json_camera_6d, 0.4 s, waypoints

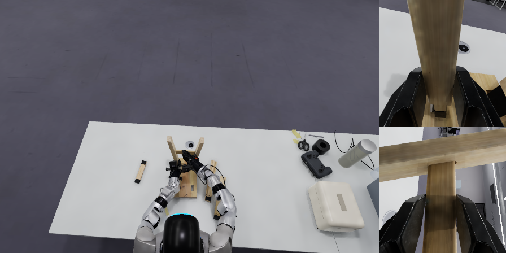R -34 143 1177, -67 -54 50, 3 -70 -72, 28. L -71 192 1241, 6 -61 79, 99 -9 -14, 21. Camera 1207, 3 -57 -82
{"right": {"position": [-0.034, 0.143, 1.177], "rotation": [-0.739, 0.467, -0.485, 0.028, -0.699, -0.715], "gripper": 0.028}, "left": {"position": [-0.071, 0.192, 1.241], "rotation": [-0.161, -0.790, -0.592, 0.985, -0.094, -0.143], "gripper": 0.021}}

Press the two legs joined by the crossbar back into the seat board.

{"right": {"position": [-0.035, 0.145, 1.178], "rotation": [-0.737, 0.469, -0.486, 0.022, -0.702, -0.712], "gripper": 0.050}, "left": {"position": [-0.072, 0.192, 1.241], "rotation": [-0.165, -0.788, -0.593, 0.985, -0.097, -0.145], "gripper": 0.000}}
